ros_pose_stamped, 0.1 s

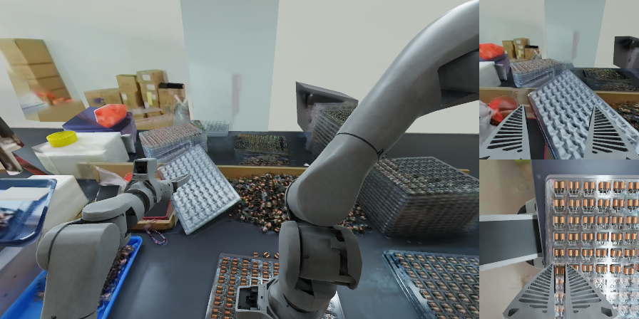R 33 -65 47, 0 0 -100, 99 -12 0, 17. L 447 268 203, 94 0 -34, 0 -100 0, 119. Base. Camera -119 25 600, 87 0 -50, 0 -100 1
right_pose: {position: {x: 0.0332, y: -0.0652, z: 0.0470}, orientation: {x: -0.747, y: -0.665, z: -0.003, w: 0.000}}
right_gripper: {position: 0.0172}
left_pose: {position: {x: 0.4469, y: 0.2675, z: 0.2033}, orientation: {x: 0.819, y: 0.001, z: 0.574, w: 0.001}}
left_gripper: {position: 0.1187}
base: {forward: 0.0000, left: 0.0000, turn_left: 0.000}

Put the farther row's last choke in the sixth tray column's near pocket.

right_pose: {position: {x: 0.0323, y: -0.0652, z: 0.0450}, orientation: {x: -0.748, y: -0.664, z: -0.002, w: 0.001}}
right_gripper: {position: 0.0141}
left_pose: {position: {x: 0.4469, y: 0.2676, z: 0.2032}, orientation: {x: 0.819, y: 0.001, z: 0.573, w: 0.000}}
base: {forward: -0.0002, left: -0.0001, turn_left: 0.000}
